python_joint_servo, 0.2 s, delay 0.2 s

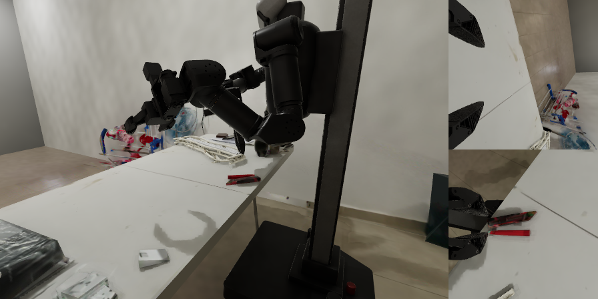R joints 108 -173 -81 -97 -161 35 -73, 172 110 129, -27 6 -96, 57 -79 -21, 29. L joints 11 16 46 -132 -18 55 -81, 380 455 255, 77 -29 -57, -37 -93 -3, 92. Camera -223 1008 421, 45 -85 -28, -88 -47 0
right.servo_j([1.892, -3.021, -1.414, -1.699, -2.810, 0.603, -1.282])
right.gripper.move(0.029)
left.servo_j([0.198, 0.287, 0.807, -2.300, -0.312, 0.954, -1.406])
left.gripper.move(0.092)

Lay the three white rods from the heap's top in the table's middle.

right.servo_j([1.872, -3.006, -1.423, -1.726, -2.823, 0.582, -1.295])
